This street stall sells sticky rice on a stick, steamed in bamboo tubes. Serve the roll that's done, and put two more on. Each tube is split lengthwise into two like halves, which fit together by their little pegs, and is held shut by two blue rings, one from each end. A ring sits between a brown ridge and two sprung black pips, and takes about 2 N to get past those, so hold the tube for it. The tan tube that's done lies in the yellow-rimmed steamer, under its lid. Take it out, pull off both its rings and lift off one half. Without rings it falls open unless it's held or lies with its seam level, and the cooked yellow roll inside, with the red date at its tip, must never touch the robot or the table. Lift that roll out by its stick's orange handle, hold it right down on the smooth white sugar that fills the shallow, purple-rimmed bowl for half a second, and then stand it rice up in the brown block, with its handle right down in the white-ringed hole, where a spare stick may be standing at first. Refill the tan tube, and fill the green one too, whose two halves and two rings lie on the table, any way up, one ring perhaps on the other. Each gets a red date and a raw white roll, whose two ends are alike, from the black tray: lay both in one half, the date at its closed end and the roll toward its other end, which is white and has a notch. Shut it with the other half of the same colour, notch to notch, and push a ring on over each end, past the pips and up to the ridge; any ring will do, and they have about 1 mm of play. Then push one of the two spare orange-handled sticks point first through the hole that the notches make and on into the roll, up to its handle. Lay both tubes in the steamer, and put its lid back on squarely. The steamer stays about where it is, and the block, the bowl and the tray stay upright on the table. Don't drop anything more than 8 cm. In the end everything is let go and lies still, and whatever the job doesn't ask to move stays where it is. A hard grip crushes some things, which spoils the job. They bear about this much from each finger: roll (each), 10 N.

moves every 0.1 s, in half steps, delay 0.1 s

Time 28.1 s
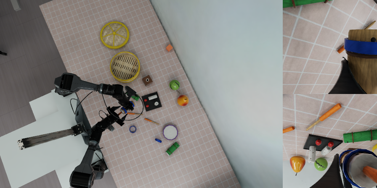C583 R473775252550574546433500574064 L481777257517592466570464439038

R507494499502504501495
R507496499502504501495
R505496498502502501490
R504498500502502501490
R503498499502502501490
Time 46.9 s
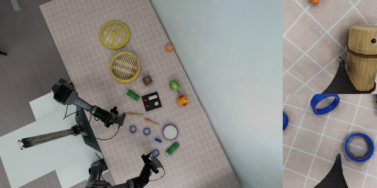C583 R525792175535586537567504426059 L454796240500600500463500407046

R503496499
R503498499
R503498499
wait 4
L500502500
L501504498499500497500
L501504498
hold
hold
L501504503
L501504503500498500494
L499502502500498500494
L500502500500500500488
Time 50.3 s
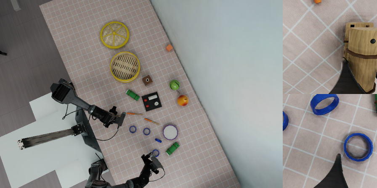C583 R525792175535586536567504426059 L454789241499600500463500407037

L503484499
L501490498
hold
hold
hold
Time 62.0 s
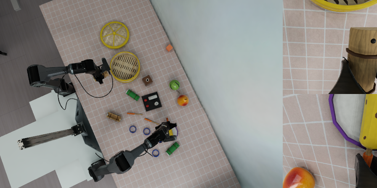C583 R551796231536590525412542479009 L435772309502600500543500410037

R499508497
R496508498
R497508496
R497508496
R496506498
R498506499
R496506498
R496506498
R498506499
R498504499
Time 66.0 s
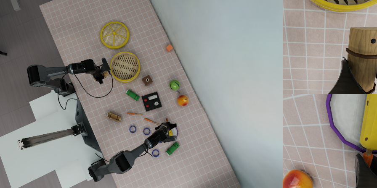C583 R550796230533592523410537478009 L435772309502600500543500410037

R505404525502486483492
R510390546500470464492
R513376563500456448492
R511372584496440433492
R509376597494430425492
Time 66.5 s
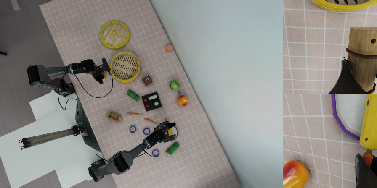C583 R548791232536590523416543466009 L435772309502600500543500410037

R502380605492424419492
R498380609491420417492
R491380614490420414492
R486380619488420413492
R477386623491420412492
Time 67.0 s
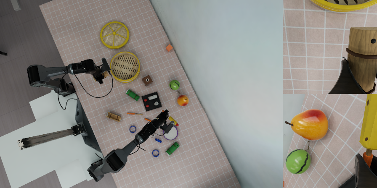C583 R546784251556572540472562427009 L435772309502600500543500410037

R470392624491420412492
R460400626494420411492
R451406626494422411492
R441420627496422411492
R432428627498422411492
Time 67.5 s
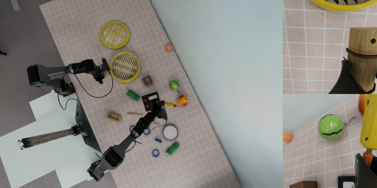C583 R539780271557550565542551424009 L435772309502600500543500410037

R422434626504424410492
R414438624508424410492
R414444615513430414492
R414446606516436421492
R432438584519450436492
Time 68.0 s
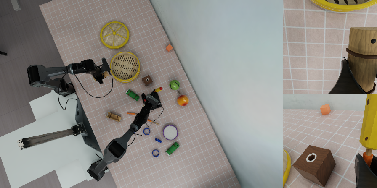C583 R525786291538530587588516456009 L435772309502600500543500410037

R447432565520464452492
R465432543516478468492
R480430530515486479492
R488428523515492483492
R489426521514492485492
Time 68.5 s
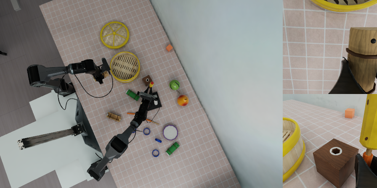C583 R519787296529523593595504469009 L435772309502600500543500410037

R489426521514492485492
R489428521515494488492
R491434518513494489492
R493446514510496489492
R495458509508498493492
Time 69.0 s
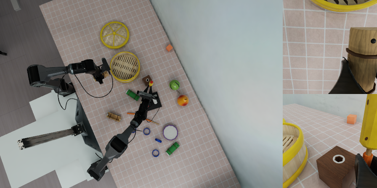C583 R519781298528518594596501472009 L435772309502600500543500410037

R497474505505498496492
R499490502
hold
hold
hold
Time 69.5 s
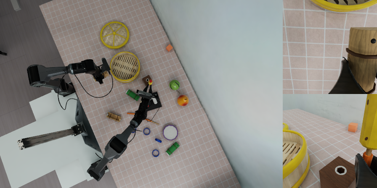C583 R518778299527515595596499473009 L435772309502600500543500410037

R501502503500502504492
R501502507500504504492
R494502521497502505492
R488504532495502504492
R485510537495502506492
R484522536493502505492
R488532528492502507492
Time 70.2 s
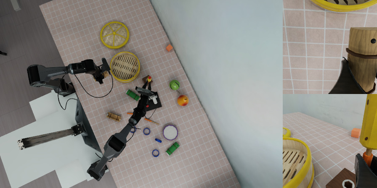C583 R515774306527514595596500473009 L435772309502600500543500410037

R494536521493504505492
R498534513494504504492
R501532507494502504492
R504528502495502502492
R504526500495504502492
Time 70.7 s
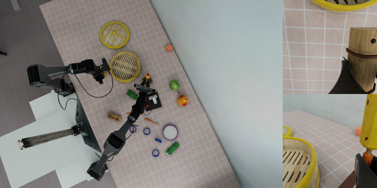C583 R514776309527516595596500473009 L435772309502600500543500410037

R505524498495502502492
R504524497494502504492
R504524497495502504492
R505524498495502504492
R503522499
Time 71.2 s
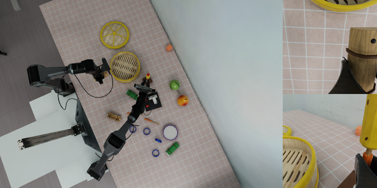C583 R514777309527516595596500473009 L435772309502600500543500410037

R503514499
R503506499
hold
hold
hold
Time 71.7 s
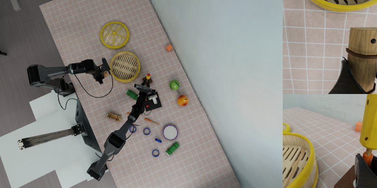C583 R514779309527518594596501472009 L435772309502600500543500410037

hold
R498500499
hold
R498502499
R496502498
R496504498
R497506496
R498504499
R498500499
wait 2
R498500499
hold
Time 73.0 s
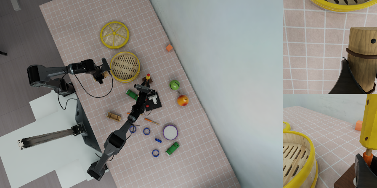C583 R514780308527519594596501472009 L435772309502600500543500410037

R498502499
R500504500
R500506500
R500508500
R500508500
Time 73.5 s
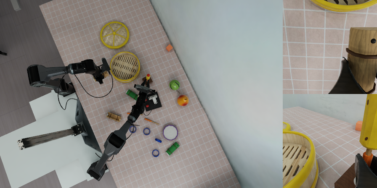C583 R514780308527518594596501472009 L435772309502600500543500410037

R500508500
R500506500
R500506500
R500506500
R500506500
R500508500
R500510500
R500516500
R500520500
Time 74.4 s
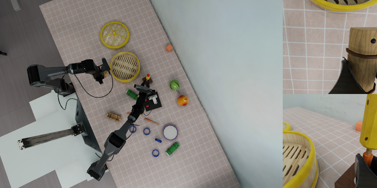C583 R514780309527517595596501472009 L435772309502600500543500410037

R500524500
R502528501
R502530501497500501492
R500532500
R500520500
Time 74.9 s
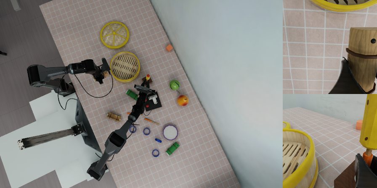C583 R514785308527518595596501473009 L435772309502600500543500410037

hold
hold
hold
R500502500498502499526
R500502500500502500526
R500502500500500500518
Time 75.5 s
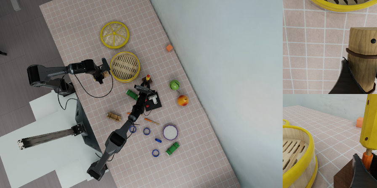C583 R514785308527517595596501472032 L435772309502600500543500410037

hold
hold
hold
hold
R499498493
R500496487500500500500
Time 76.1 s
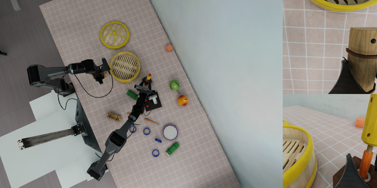C583 R514785308528517595596501472034 L435772309502600500543500410037

R498494470
R493480456
R490472436499504497500
R494462420498508499500
R496458411486518509500
